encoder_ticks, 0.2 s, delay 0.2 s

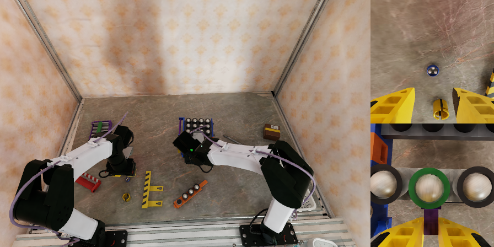R joints 49 101 65 -32 25 47, 306 -58 83, 54 -2 -84, -4 -100 0, 13. L joints -12 89 53 -54 0 -12, 239 237 58, 0 0 -100, -6 -100 0, 41. Camera -119 16 833, 62 -4 -78, -5 -100 2
2602,3200,2783,1689,2332,2581,13,1909,3062,2651,1434,2052,1913,41

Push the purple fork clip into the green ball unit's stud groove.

2584,3222,2827,1651,2316,2579,0,1909,3062,2651,1434,2052,1913,42
